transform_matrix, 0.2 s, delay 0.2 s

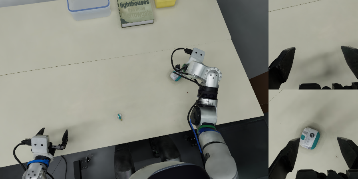R 366 -227 60, 30 -14 -94, -60 -80 -7, 67. L 239 341 80, 81 -21 -54, -30 -95 -8, 81. Camera 151 52 762, 26 -6 -96, -23 -97 1
right matrix: 0.743 -0.601 0.296 0.366 -0.589 -0.796 -0.139 -0.227 0.320 -0.071 -0.945 0.060; gripper: 0.067
left matrix: 0.501 -0.296 0.813 0.239 -0.227 -0.952 -0.207 0.341 0.835 -0.080 -0.544 0.080; gripper: 0.081

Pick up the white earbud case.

right matrix: 0.599 -0.792 0.118 0.372 -0.767 -0.610 -0.197 -0.200 0.228 0.027 -0.973 0.057; gripper: 0.066
